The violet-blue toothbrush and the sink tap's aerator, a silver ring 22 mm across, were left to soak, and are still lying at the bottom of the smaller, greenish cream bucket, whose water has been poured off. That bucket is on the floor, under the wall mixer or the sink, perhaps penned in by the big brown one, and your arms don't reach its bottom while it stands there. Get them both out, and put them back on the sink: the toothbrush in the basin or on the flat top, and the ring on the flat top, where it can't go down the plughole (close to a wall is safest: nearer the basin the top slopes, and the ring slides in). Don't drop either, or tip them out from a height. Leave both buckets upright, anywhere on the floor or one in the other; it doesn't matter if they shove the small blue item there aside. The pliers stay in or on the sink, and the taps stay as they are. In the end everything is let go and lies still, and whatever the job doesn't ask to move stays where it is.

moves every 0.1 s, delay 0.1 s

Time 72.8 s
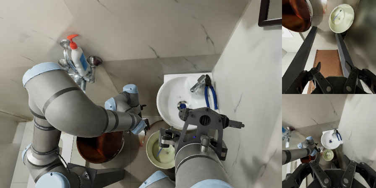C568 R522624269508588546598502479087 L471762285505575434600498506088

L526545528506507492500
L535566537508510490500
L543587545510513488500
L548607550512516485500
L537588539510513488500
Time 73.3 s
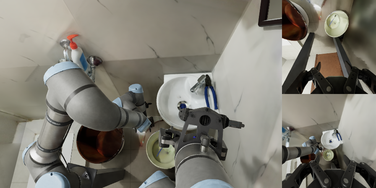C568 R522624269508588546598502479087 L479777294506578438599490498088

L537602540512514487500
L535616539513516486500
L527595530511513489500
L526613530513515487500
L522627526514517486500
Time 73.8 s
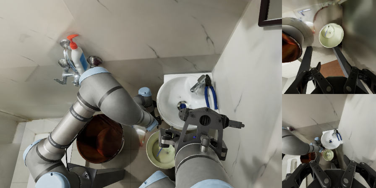C568 R522624269508588546598502479087 L490808306509584447596478481088

L516604520512514488500
L512619517513516487500
L505629511515517487500
L501604507512514490500
L495613503513515489500
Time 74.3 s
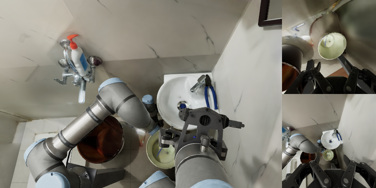C568 R522624269508588546598502479087 L495843312513590457587470462088

L488616497514516489500
L481622492515517488500
L474621488516517488500
L470611484515516489500
L468595482513514490500
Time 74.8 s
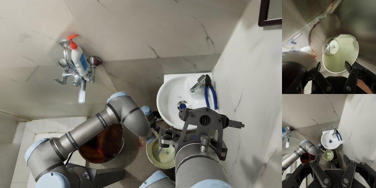C568 R522624269508588546598502479087 L492878312517593469576467444088

L471576483511512492500
L477554486508509494500
L484534491505506497500
L490519495503503498500
L495510497
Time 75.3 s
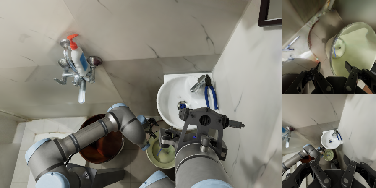C568 R522624269508588546598502479087 L484900307521595476566468432088

L497505499
L499502499
hold
hold
hold
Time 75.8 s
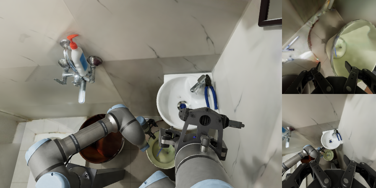C568 R522624269508588546598502479087 L483901307522595477565468431088

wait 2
L503509500
L509527498
L515544496
L516547495
L513537495
L508524497
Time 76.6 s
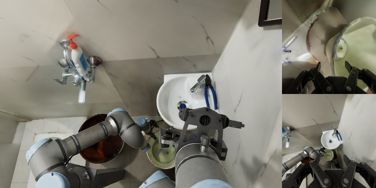C568 R522624269508588546598502479087 L486910306522595477565468431088

L505513498
L502507499
L501503500
hold
hold
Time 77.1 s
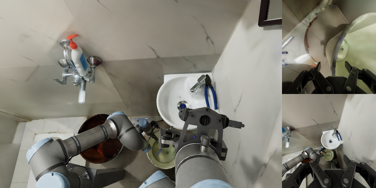C568 R522624269508588546598502479087 L488914305522595477565468431088

R500500500500500500460 L500500500500500500460
R500500500500500500460 L500499500500500500460
R500500500500500500460 L500499500500500500460
hold
R500499500500500500468 L500499500500500500460
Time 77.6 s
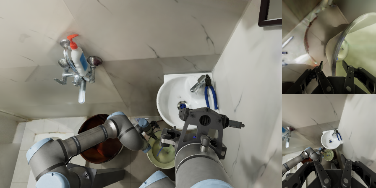C568 R522624269508588546598502479065 L488914305522595477565468431066

R500499500500500500483 L501499500500500500460
R500499500500500500493 L502498501500500500460
R500499500500500500493 L502498501500500500460
L502498501500500500466
L501499501500500500480
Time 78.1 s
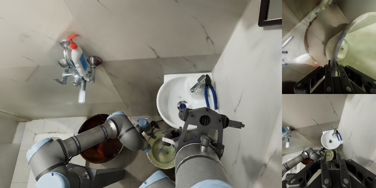C568 R522623269508588546598502479040 L488914305522595477565468431017

L500500500500500500486
L500500500500500500486
L500500500500500500487
hold
L501498501
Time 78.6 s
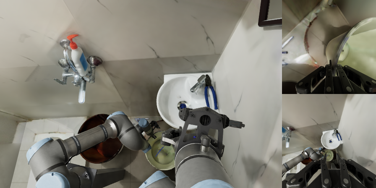C568 R522623269508588546598502479040 L488914305522595477565468431013

L504492503
L508482507500502500490
L513469512
L517454517501504499490
L520439521501504499490
L521424524501505498490
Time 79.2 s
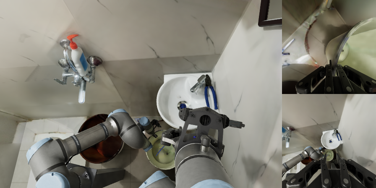C568 R522623269508588546598502479040 L491907308521595477564469430013

L521409525501506498490
L519395524500507498490
L514382521500507498490
L507370517500507498490
L503398511500506498490
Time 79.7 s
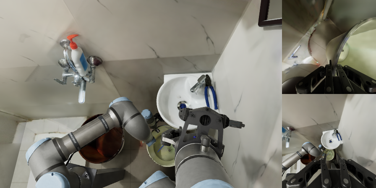C568 R522623269508588546598502479040 L497880315521595476559468426013

L496391506500506498490
L488384500501507498490
L479370494501507498490
L481394494501506498490
L473388487500506498490
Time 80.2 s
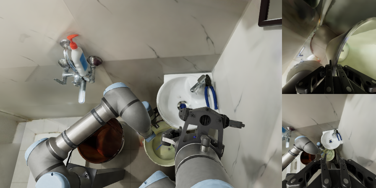C568 R522623269508588546598502479040 L496845317521594475553467422013

L464385480500506498490
L454376472500507498490
L461401476500506498490
L454400470501506498490
L448402464501506498490
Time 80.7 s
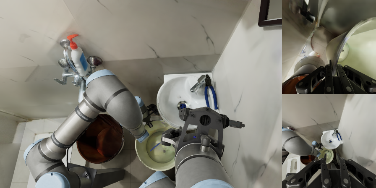C568 R522623269508588546598502479040 L485811311521594473547466418013

L440400456501506498490
L434400451500506497490
L432407448500506498490
L433418448500506498490
L438430450500505498490
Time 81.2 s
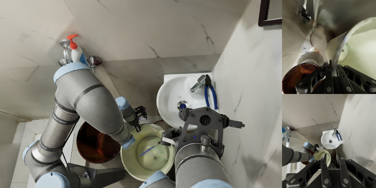C568 R522623269508588546598502479040 L468782298521594473541466415013

L445443455500505498490
L455456463500504498490
L467470473
L479481483
L488490490
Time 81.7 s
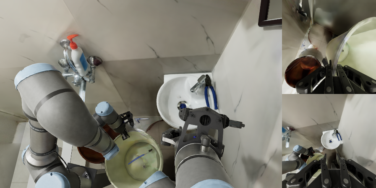C568 R522623269508588546598502479040 L453765286522593472536465413013

L494495495
L497498498
L498499499
hold
L499497501500498501490
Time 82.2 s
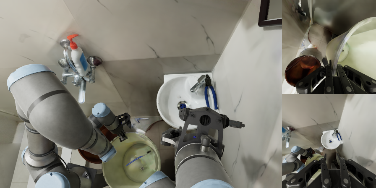C568 R522623269508588546598502479040 L451763284522593472535465413013

L498490505500494502490
L495479511500487504490
L490466517500479506490
L485453522500471508490
L478441525500464509490
L470433525499458510490
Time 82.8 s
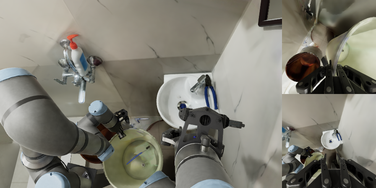C568 R522623269508588546598502479040 L449756287522594475550467420013

L463427522499454511490
L456425517499452511490
L451426511499451510490
L448430505499452509490
L448437499499454508490
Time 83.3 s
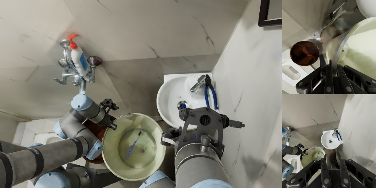C568 R522623269508588546598502479040 L438734294521596485584474452013

L451447495499459507490
L458458493500466506490
L468470494500475504490
L479481495500484503490
L488489497500490502490
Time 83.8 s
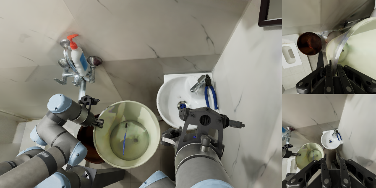C568 R522623269508588546598502479040 L425719292519598492597480489013

L493495499500495501490
L497498500
hold
hold
hold
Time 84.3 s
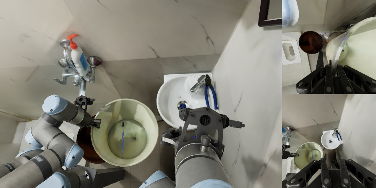C568 R522623269508588546598502479040 L422717292519598493598481495013

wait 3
R499504505499499501500
R496516517498496505500
R488536535495492511500
R474562554491487517500
R451590566486482522500
R455578554487485518500
R432599550483483520500
